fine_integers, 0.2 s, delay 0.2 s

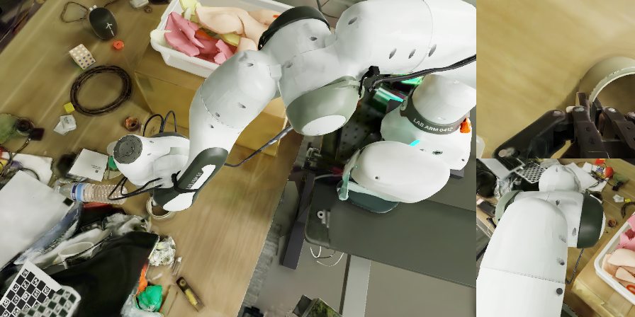R 617 301 36, -1 -1 -100, -43 90 0, 7. Camera 293 519 1033, 12 -37 -92, -95 -31 0
61698,30149,3574,6899,-30563,90,689

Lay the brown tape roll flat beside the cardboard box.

61527,30321,3838,7018,-30533,74,0
